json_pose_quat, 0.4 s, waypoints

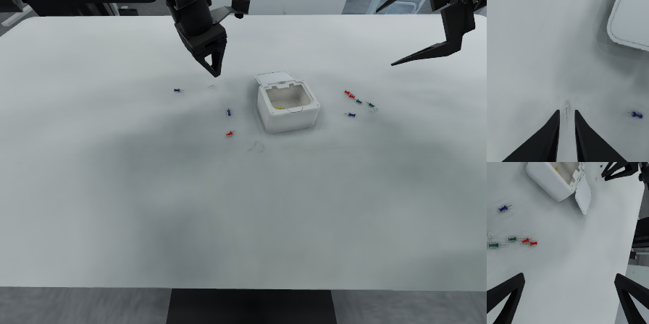R 606 -254 111, 13 74 -66, 61 47 64, 100. L 605 94 44, 10 -17 -98, -86 -51 0, 16. Base. Camera 216 23 288, 51 1 -86, 1 -100 -1
{"right": {"position": [0.606, -0.254, 0.111], "rotation": [0.075, -0.320, -0.853, -0.405], "gripper": 0.100}, "left": {"position": [0.605, 0.094, 0.044], "rotation": [0.051, 0.864, -0.493, 0.086], "gripper": 0.016}, "base": [0.000, 0.000, 0.000]}

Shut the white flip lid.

{"right": {"rotation": [0.076, -0.320, -0.853, -0.405]}, "left": {"position": [0.603, 0.099, 0.049], "rotation": [0.050, 0.865, -0.492, 0.089]}, "base": [0.000, 0.000, -0.001]}
